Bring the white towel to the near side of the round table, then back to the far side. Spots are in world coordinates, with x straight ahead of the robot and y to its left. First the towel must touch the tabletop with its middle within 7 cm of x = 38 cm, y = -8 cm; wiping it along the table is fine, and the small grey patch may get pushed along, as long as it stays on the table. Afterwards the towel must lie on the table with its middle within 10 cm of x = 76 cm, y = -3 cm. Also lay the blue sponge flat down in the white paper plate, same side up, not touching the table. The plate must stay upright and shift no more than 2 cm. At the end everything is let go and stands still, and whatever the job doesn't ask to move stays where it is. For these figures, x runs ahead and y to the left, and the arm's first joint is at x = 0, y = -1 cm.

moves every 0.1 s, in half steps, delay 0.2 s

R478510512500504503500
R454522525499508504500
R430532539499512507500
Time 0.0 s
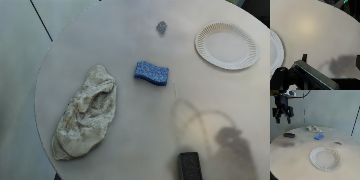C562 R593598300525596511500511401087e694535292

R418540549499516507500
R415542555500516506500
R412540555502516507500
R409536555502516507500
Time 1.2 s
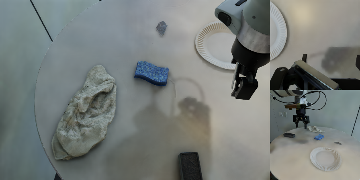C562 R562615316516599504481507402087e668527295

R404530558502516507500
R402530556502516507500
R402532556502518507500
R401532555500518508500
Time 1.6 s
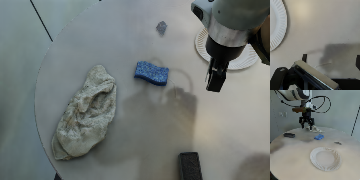C562 R551621323512599503474506404087e657526297

R402532553500518508500
R402536551497518509500
R404542549497518509500
R406544546497518509500
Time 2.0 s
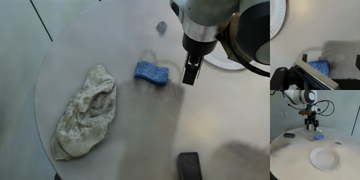C562 R538627331509600503467506406087e644527300

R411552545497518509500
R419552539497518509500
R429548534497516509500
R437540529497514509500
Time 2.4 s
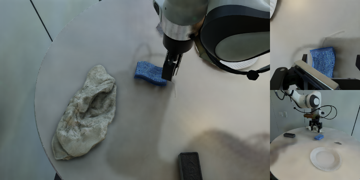C562 R527635337505600502460504408087e633530303

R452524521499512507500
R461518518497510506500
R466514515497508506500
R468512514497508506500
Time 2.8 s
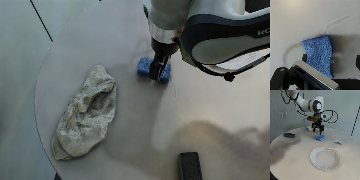C562 R521641340504600501456502410087e627532305

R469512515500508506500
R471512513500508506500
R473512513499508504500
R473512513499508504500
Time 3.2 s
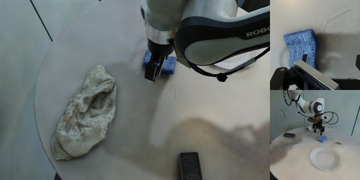C562 R519643341503600501455502411087e624533306

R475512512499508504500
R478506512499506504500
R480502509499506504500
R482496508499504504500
